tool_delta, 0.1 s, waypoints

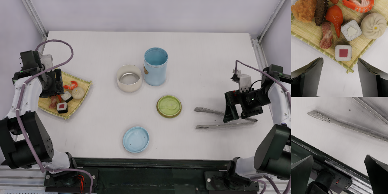R 336 815 383, -40 90 18, 88 32 34, 87. L -382 821 501, -10 86 50, 98 1 18, 58. Camera 945, 0 87 50, 100 0 0

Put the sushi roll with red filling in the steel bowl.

L486504501497501504499
